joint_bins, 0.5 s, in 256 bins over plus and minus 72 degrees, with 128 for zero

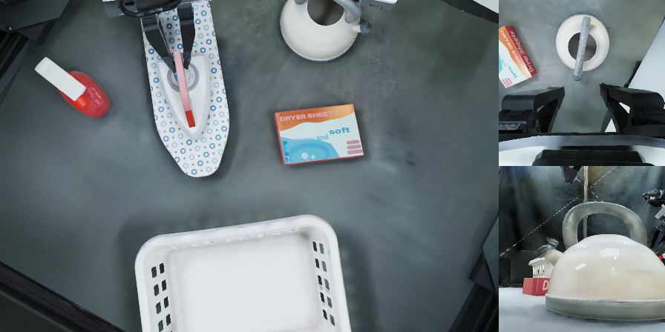R joints 28 -3 54 -73 58 133, 26 -154 95, 64 51 -57, -63 78 -1, 10. L joints -20 25 -24 0 88 -38, -168 27 173, 1 0 -100, -96 -29 -1, 44. Camera 149 23 759, -6 -3 -100, -48 88 0

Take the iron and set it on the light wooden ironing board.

128 128 128 128 128 128 0 128 134 118 128 131 133 188
